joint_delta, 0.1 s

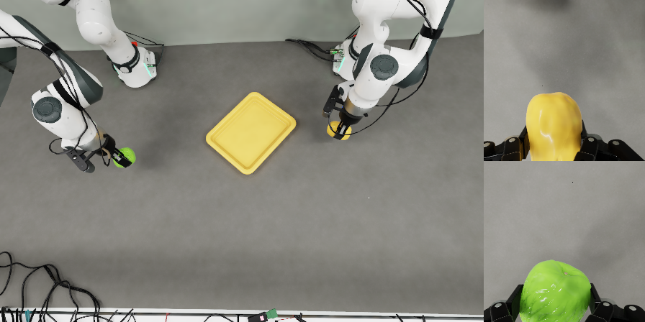R joints 104 -32 -100 -138 -45 133 81, 474 -459 104, -1 2 -100, -67 -75 -1, 75. L joints -4 -6 -17 -158 -1 154 97, 363 385 86, 0 1 -100, -88 47 0, 54. Camera 797 37 934, -34 -4 -94, 0 100 -4

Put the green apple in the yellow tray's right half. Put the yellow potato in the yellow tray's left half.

R546513498495504511556460 L482509475514495496427460
